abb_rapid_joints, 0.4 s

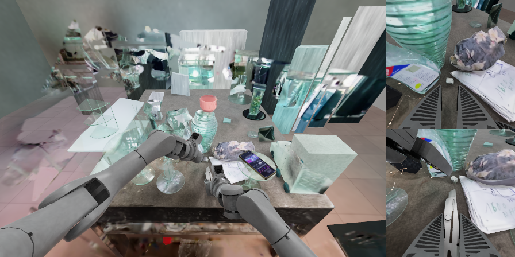R joints -53 -15 -28 -111 39 -49 -39, 547 -63 34, 70 9 -71, 13 -99 0, 34. L joints 14 21 46 -84 -48 55 13, 666 -20 84, 55 -35 -76, -54 -84 0, 35. Base. Camera 57 24 725, 81 0 -59, 0 -100 -1
T_ROB_R: MoveAbsJ [-53.5,-15.3,-28.5,-111.2,38.6,-49.4,-39.2], vmax, fine, tool0;
T_ROB_R: g_MoveTo 34.0;
T_ROB_L: MoveAbsJ [14.3,20.8,46.2,-84.3,-48.3,55.5,12.9], vmax, fine, tool0;
T_ROB_L: g_MoveTo 35.5;
Set_base [0.0,0.0,0.0];

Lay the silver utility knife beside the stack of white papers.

T_ROB_R: MoveAbsJ [-54.5,-28.0,-29.8,-119.3,40.2,-52.0,-25.8], vmax, fine, tool0;
T_ROB_R: g_MoveTo 0.0;
T_ROB_L: MoveAbsJ [10.0,14.9,52.7,-66.0,-42.2,43.6,3.2], vmax, fine, tool0;
T_ROB_L: g_MoveTo 36.5;
